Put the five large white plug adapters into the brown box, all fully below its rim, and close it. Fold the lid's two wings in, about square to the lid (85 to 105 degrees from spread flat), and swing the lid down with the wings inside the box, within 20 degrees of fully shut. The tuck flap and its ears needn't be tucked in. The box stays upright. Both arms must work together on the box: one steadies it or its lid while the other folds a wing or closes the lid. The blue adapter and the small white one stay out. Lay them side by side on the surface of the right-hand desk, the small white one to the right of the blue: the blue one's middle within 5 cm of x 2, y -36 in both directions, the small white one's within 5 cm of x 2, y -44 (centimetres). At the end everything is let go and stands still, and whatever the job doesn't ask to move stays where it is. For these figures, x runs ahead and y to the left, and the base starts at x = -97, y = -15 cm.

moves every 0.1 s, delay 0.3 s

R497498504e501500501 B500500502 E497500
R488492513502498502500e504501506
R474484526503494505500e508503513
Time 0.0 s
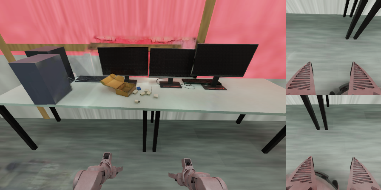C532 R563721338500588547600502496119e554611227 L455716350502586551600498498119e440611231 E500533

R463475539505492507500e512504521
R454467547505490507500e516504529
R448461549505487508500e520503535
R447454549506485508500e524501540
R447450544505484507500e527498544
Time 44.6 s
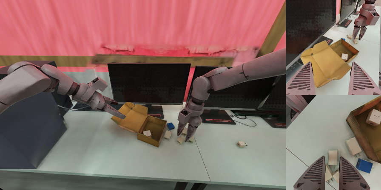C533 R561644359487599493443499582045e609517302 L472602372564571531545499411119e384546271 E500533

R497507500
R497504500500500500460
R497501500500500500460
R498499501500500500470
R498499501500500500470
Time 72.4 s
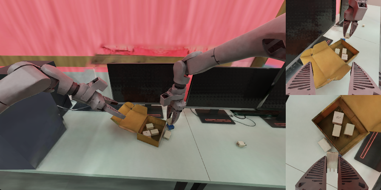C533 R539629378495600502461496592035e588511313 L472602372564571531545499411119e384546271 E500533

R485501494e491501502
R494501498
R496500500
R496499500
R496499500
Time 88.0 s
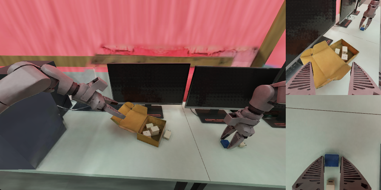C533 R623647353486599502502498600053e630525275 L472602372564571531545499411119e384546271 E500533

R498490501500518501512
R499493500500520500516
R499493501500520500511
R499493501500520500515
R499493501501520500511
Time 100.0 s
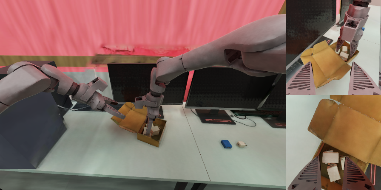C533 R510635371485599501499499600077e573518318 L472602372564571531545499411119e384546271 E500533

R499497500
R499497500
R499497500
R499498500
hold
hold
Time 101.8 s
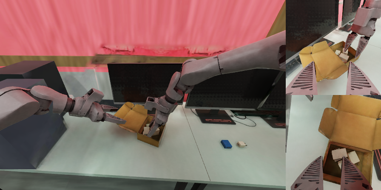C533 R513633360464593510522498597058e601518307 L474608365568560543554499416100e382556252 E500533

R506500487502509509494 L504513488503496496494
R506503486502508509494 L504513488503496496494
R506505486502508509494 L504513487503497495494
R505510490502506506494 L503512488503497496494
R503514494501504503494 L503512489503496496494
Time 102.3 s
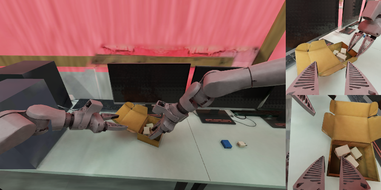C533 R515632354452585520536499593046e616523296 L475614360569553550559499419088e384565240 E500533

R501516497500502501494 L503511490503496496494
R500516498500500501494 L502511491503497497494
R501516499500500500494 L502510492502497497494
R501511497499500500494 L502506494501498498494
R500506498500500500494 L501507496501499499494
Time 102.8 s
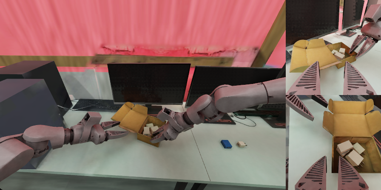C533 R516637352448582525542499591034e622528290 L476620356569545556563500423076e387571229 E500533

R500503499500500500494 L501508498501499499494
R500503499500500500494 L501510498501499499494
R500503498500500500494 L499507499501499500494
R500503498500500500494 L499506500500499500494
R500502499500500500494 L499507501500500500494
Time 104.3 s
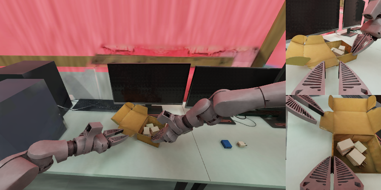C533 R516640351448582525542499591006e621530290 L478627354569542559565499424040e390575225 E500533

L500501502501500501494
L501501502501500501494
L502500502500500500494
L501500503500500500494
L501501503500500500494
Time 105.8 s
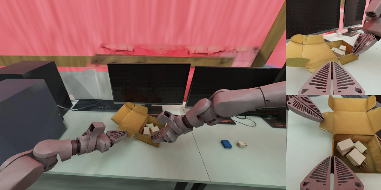C533 R516640351448582525542499591006e621530290 L480629356569542559565499424000e391576227 E500533

hold
L496500496
L491499492
L490499489500501500500
L491499488
L491499488
L493505491
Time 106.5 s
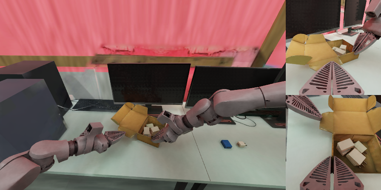C533 R516640351448582525542499591006e621530290 L477628354569542559565499424000e390575225 E500533

L497510493
L498513496
L500515498
L500515499
L500513500
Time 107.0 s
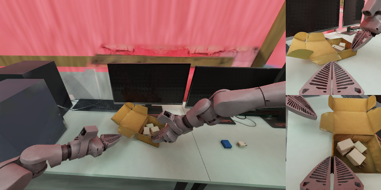C533 R516640351448582525542499591006e621530290 L474631350569542559565499424000e390573221 E500533

L500513501
L504510504
L507506507
L509501511
L509499512
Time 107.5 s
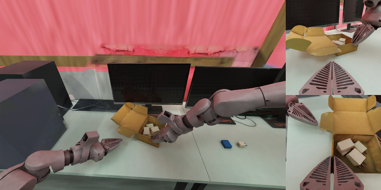C533 R516640351448582525542499591006e621530290 L474639350570542558565498424000e392576223 E500533

L509499512
L507494510
L506490508
L506485505
L505484504
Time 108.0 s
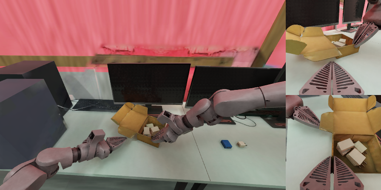C533 R516640351448582525542499591006e621530290 L479639355570542558565499424000e393578227 E500533

L503483504
L503483503
L504483503
L505484505
L505485508
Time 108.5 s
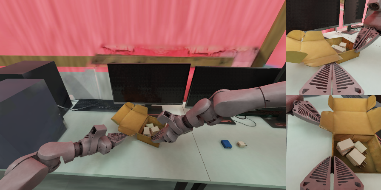C533 R516640351448582525542499591006e621530290 L481633356569542558565499424000e392578229 E500533

L505485509
L506488510
L506490510
L504493507
L504495507
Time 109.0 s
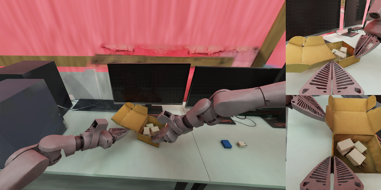C533 R516640351448582525542499591006e621530290 L483627360569542559565499424000e392578232 E500533

L505497507
L503498507
L498500504
L495501501
L494501500
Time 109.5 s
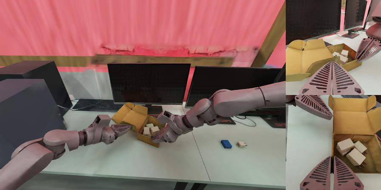C533 R516640351448582525542499591006e621530290 L485625364569542558565500424000e392579235 E500533

L494501500
L495502499
L496501499
L496501499
L496500499
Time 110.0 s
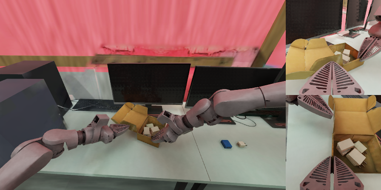C533 R516640351448582525542499591006e621530290 L482626364569542559565499424000e392578235 E500533

L496500499
L497501499
L497501500
L497500500
L497499500
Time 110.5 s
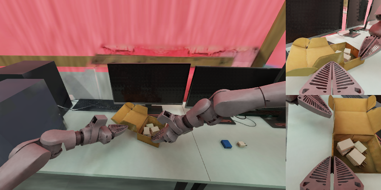C533 R516640351448582525542499591006e621530290 L480627364569542559565499424000e391578235 E500533

L498500499
L498500499
L497500500
L497500500
L497500500
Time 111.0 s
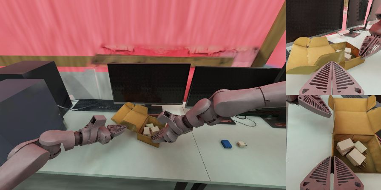C533 R516640351448582525542499591006e621530290 L479627364569542559565499424000e391578235 E500533

L498500499
L497500499
L498500499
hold
hold
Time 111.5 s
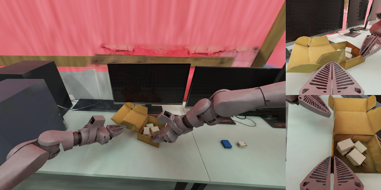C533 R516640351448582525542499591006e621530290 L477628364569542559565499424000e391577234 E500533

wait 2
L499505500
L499511500
L500516499
L500516500
L500515500
L500514501
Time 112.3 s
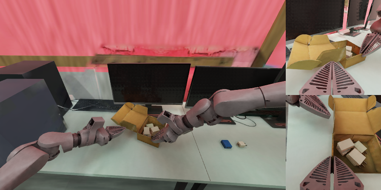C533 R516640351448582525542499591006e621530290 L477631364570542558565499424000e391578235 E500533

L500514501500501501500
L500514501
L502511503
L505510505
L508505508
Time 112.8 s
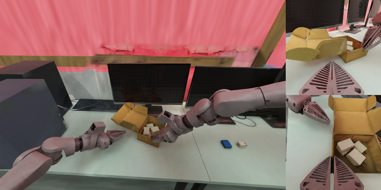C533 R516640351448582525542499591006e621530290 L476639364570542558564499423000e393580236 E500533

L510500511
L510499513
L510500513
L510500513
L507495510
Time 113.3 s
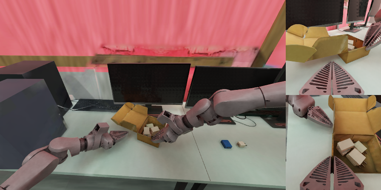C533 R516640351448582525542499591006e621530290 L481641367570542557564499423000e394582239 E500533

L504491508
L502486505
L500483503
L500483502
L500484501
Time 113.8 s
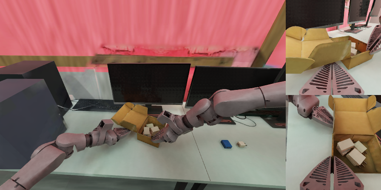C533 R516640351448582525542499591006e621530290 L484639370570543557564499423000e395583243 E500533

L500484501
L500484500
L502485499
L503485499
L504485499
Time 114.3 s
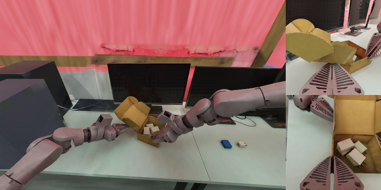C533 R516640351448582525542499591006e621530290 L483631371570542558564499423000e394581243 E500533

L506486498
L508486497
L508486497
L508486497
L506490498
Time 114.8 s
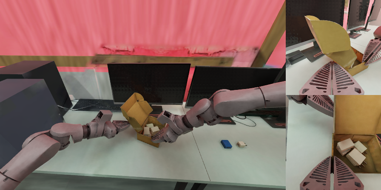C533 R516640351448582525542499591006e621530290 L485624370570543558564499423000e393580243 E500533

L504493499
L502496500
L502497500
L501498500
L501498500
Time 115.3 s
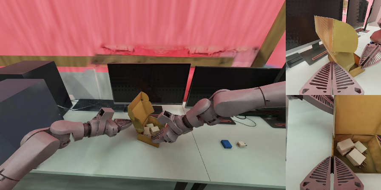C533 R516640351448582525542499591006e621530290 L487621369570543558564499423000e393580243 E500533

L501498500
L501498500
hold
hold
hold
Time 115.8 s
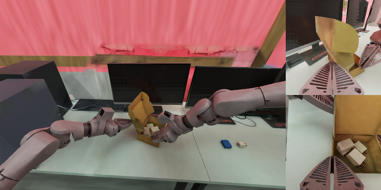C533 R516640351448582525542499591006e621530290 L488620369570543558564499423000e393580243 E500533

R500500500500500500514
R500500500500500500514
R499500500500500500510
R499499499
hold
hold
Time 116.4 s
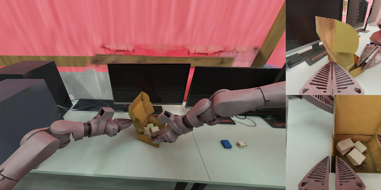C533 R517640351448582525542499591018e621530290 L488620369570543558564499423000e393580243 E500533

hold
R499493500500500500540
R499487500500500500540
R499484502500500500523
R499482502501500501505
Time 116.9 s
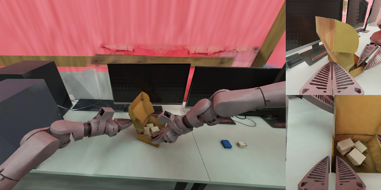C533 R517640351448582525542499591037e622529290 L488620369570543558564499423000e393580243 E500533

R499482501
R499483501
R499484501
R498490501
R498495501
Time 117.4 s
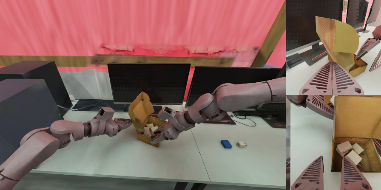C533 R517633351448582525542499591058e623527288 L488620369570543558564499423000e393580243 E500533

R499497500
R499497500
R498498500
R499499500
hold
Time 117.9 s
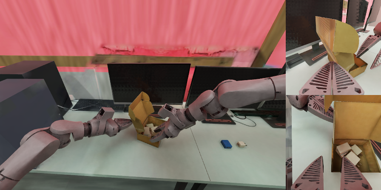C533 R517631351448582525542499591058e623525288 L488620369570543558564499423000e393580243 E500533

hold
R500499506e498499503
R500498520500501502500e495500506
R501496539500501504500e492502510
R502494554501501505500e489505513
R505493562503501506500e488507515
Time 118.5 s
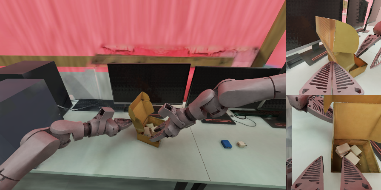C533 R517630354447581525543500590058e622526289 L488620369570543558564499423000e393580243 E500533

R508491561503501506500e487508515
R509488558503500505500e486508514
R509489549504499504500e487508513
R508492536503499503500e490507510
R505495522502499502500e493505506
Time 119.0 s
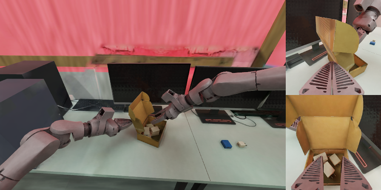C533 R520624384440575529544501590058e617528295 L488620369570543558564499423000e393580243 E500533

R501499509e497502503
R499501502
hold
hold
hold
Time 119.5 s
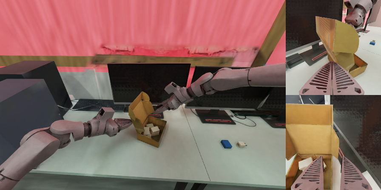C533 R523621394437572530543499590058e614530299 L488620369570543558564499423000e393580243 E500533

hold
R501502499
R501502499
R501502499
hold
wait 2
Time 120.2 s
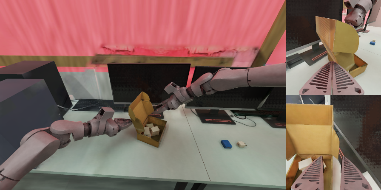C533 R523621394437572530543499590058e613530299 L488620369570543558564499423000e393580243 E500533

hold
R495502503
R491504506
R487504508
R485502509
R485502508
R485502508500499501500
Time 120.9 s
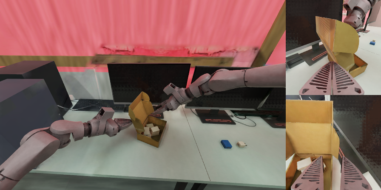C533 R521624395438572530542499591058e611531301 L488620369570543558564499423000e393580243 E500533

R485502508
R486500501
R489499494
R493497491
R497495490
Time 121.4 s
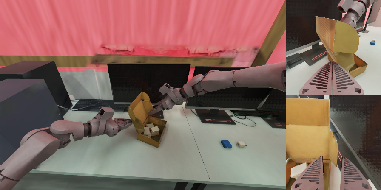C533 R515626398437572529542499591058e607533304 L488620369570543558564499423000e393580243 E500533

R499495489
R500497489
R500497488
R500496488
R500497490
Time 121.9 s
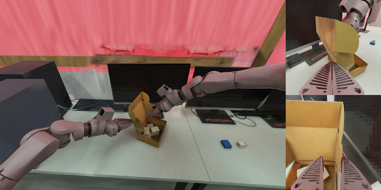C533 R512625392436571529541499591058e609532303 L488620369570543558564499423000e393580243 E500533

R505496495
R510495499
R510495501
R509496499
R509496497
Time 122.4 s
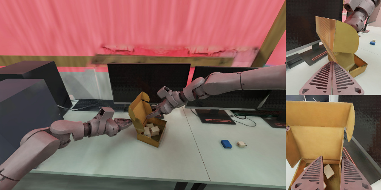C533 R513624388436571529541500591058e612531300 L488620369570543558564499423000e393580243 E500533

R508496497
R508496498
R507496498
R507496498
R506497498
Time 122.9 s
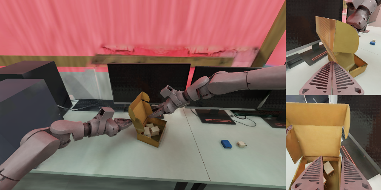C533 R516623387436571529541500591058e615530298 L488620369570543558564499423000e393580243 E500533

R506497498
R505497498
R505498499
R504498499
R504498499
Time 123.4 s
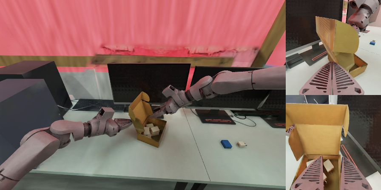C533 R519622386436571529542500591058e616529296 L488620369570543558564499423000e393580243 E500533

R504498499
R504498499
R504498499
R504498499
R504498499
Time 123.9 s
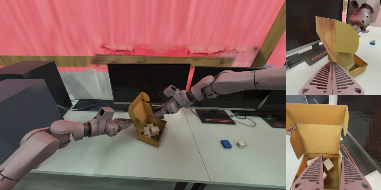C533 R520621385436571529542500591058e617529295 L488620369570543558564499423000e393580243 E500533

R503498499
R503499499
R504499498
R504498498
R504498499
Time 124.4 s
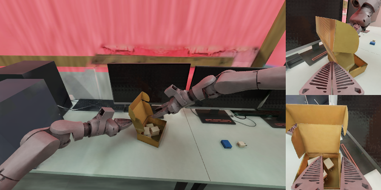C533 R521621385436571529542499591058e618528294 L488620369570543558564499423000e393580243 E500533

R503498500
R502499500
hold
hold
hold
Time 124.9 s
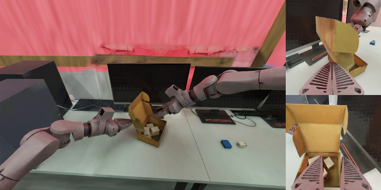C533 R522620384436571529542499591058e619528294 L488620369570543558564499423000e393580243 E500533

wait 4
R506500498 L503499499
R511500495 L507497498
R513499495 L510497496
R513498495 L511497495501500499500
R513497496 L510497495
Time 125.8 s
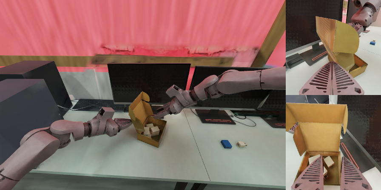C533 R524621383437572529542500591058e620528292 L488620369569543558564500423000e393580243 E500533

R513497496 L510498495
R512497496 L510498495
R512497496 L510500495
R512497496 L510501495
R512497496 L510501495
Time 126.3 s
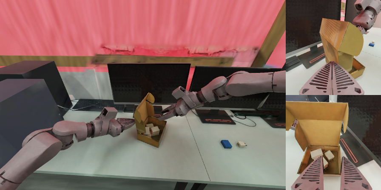C533 R532621380437572529542500591058e623528287 L493618367570541559564500424000e394581242 E500533

R512497496 L510501495
R512497496 L510501496
R512498496 L509502496
R512498496 L508501497
R512497496 L509502496
